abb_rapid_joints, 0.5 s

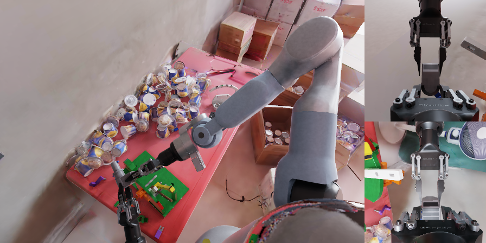R joints -92 -41 37 129 -16 -5 23, 436 -56 247, 50 76 -41, -10 52 85, 41. L joints 11 -46 72 -107 17 16 -64, 448 -30 231, 69 -57 44, 10 -53 -84, 38. Camera 149 61 906, 34 -50 -80, -82 -57 0
T_ROB_R: MoveAbsJ [-92.3,-40.5,37.4,129.2,-15.9,-4.8,23.0], vmax, fine, tool0;
T_ROB_R: g_MoveTo 40.5;
T_ROB_L: MoveAbsJ [10.6,-45.9,71.8,-106.7,17.1,15.6,-63.8], vmax, fine, tool0;
T_ROB_L: g_MoveTo 37.8;

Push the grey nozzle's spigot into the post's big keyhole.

T_ROB_R: MoveAbsJ [-93.9,-41.2,38.8,128.8,-15.3,-6.3,22.8], vmax, fine, tool0;
T_ROB_R: g_MoveTo 0.0;
T_ROB_L: g_MoveTo 0.0;
